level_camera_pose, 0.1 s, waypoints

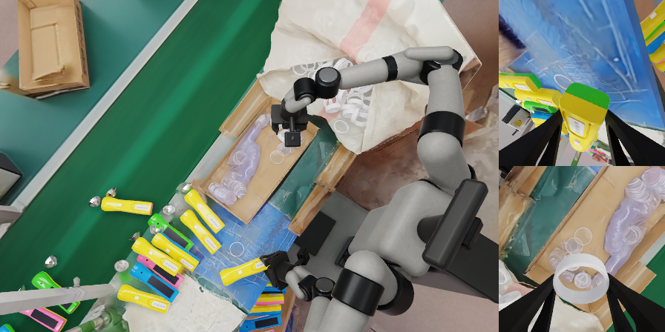R 113 1089 353, -2 96 -27, -100 -3 -3, 54. L 49 1223 -49, -57 80 18, 31 41 -86, 46. Camera 1298, 0 98 22, 100 0 0
R528772338498596473400497497054 L512806238443580518531541414046

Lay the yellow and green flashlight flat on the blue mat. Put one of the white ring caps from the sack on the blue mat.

R528772338497596473400497498044 L513813238444581517532540414029
